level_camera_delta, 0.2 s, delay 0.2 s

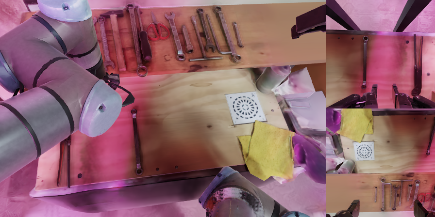R 327 319 353, -8 87 48, -99 -3 -12, 88. L -142 566 325, 1 100 0, -99 1 -14, 27. Camera 902, 6 88 46, 100 -7 0

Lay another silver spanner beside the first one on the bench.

L402489621500497500501
